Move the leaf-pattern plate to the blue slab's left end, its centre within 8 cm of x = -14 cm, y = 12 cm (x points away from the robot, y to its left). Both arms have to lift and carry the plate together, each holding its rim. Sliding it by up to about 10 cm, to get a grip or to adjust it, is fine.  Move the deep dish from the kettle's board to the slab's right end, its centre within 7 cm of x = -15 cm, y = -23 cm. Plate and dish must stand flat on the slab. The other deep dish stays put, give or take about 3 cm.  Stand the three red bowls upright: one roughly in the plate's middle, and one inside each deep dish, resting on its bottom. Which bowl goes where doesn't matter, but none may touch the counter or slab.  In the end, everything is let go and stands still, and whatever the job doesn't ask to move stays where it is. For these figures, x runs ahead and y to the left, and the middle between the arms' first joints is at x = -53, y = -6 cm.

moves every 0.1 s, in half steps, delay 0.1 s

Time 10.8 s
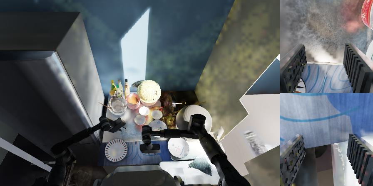C548 R530790344523597504597477499044e597716356 L467788401542589518580454539042e369737334

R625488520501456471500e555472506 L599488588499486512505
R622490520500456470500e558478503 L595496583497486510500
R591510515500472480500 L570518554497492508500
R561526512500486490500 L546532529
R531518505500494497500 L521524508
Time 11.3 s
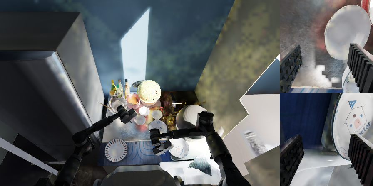C548 R558789349542589516584455531046e609709358 L487789420531593521579462548049e401725346

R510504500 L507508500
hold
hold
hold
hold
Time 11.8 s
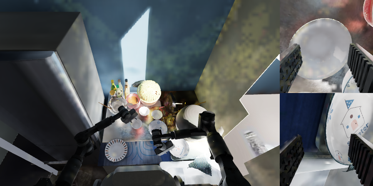C548 R561790349542589517583455532046e611709357 L487791422531593520579463549049e404726346

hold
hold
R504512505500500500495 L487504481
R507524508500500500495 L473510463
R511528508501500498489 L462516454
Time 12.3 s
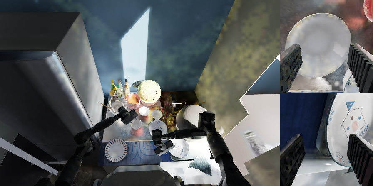C548 R561792350541589517583455533043e612709357 L487791419531593520579463548049e402727345

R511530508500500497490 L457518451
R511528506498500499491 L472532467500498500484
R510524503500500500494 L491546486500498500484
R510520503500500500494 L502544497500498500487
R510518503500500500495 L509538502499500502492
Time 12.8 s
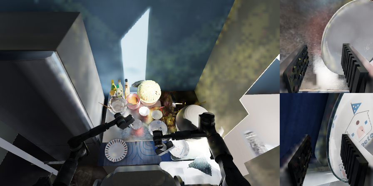C548 R563798352542589518583454533029e613712356 L481799411531593521579463549033e392734341

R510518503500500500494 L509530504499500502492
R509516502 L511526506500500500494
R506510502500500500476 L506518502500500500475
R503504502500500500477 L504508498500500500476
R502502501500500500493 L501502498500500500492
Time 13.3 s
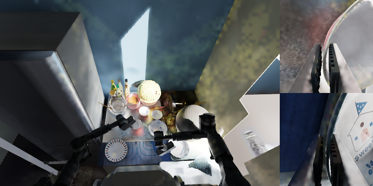C548 R565802353542589518583454533005e615713356 L483805412530593521579463549006e395736341

hold
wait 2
R498484496 L496472495
R493468492 L494446488
R469464492 L477434468500508500497
R443466493 L458426452501516498497
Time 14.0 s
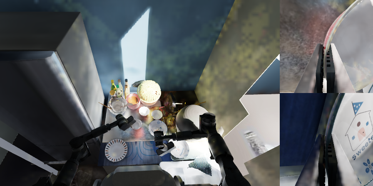C548 R564799351542589517583455533002e613712356 L482799408531593520580464549003e391735340

R419482495 L434456431501526498497
R408498497 L416484415500534500497
R402504495 L406498408500536500497
R400506494e409534488 L408500410500534500497
R400504494e411534482 L407500407499534502497
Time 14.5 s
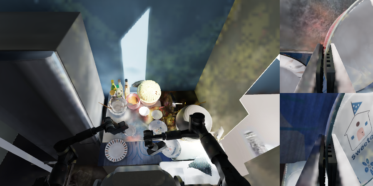C548 R544796351542589518583454532002e595714357 L465790388536593511590463523003e368736335

R404506489 L410500409500536500497
R404506492 L409500408500536500497
R406508493 L409500408499534502497
R430516493 L429514431500526500497
R453522493e459532475 L450528453500516500497
